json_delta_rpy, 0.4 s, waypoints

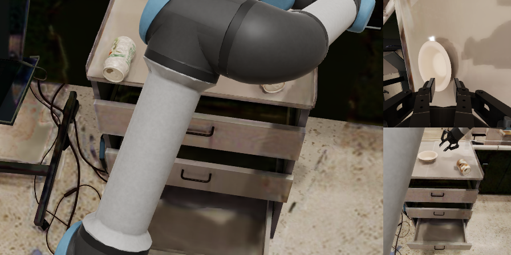R 793 -14 875, 18 66 -73, -19 -70 -69, 30. Camera -247 -56 1764, 59 7 -80, 12 -99 0

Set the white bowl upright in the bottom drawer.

{"arm": {"position": {"x": 4.4, "y": 4.1, "z": -10.7}, "rotation": {"roll": 0.8, "pitch": 0.0, "yaw": 0.7}}}
